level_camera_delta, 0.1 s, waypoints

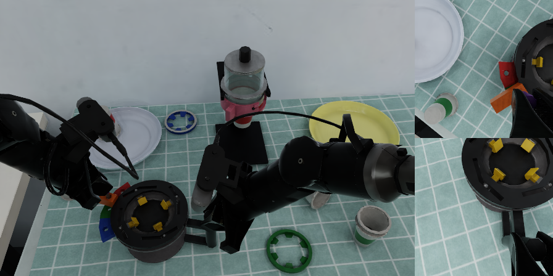R -18 499 288, -59 79 12, 21 1 98, 18. L -193 462 333, 34 90 27, 62 1 -79, 13. Camera 586, -3 73 68, 100 4 0

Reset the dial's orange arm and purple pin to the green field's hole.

R501500502500502500486 L500501498498500500491
